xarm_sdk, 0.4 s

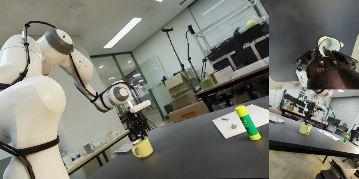R 582 271 88, -1 -3 -100, -100 7 1, 27. Camera -86 -463 286, 72 69 7, 64 -63 -44
arm.set_servo_cartesian([582.1, 271.0, 88.1, 179.3, -1.5, -93.8])
arm.set_gripper_position(260)

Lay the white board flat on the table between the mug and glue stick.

arm.set_servo_cartesian([588.5, 276.3, 77.4, 179.8, -0.2, -93.9])
arm.set_gripper_position(325)
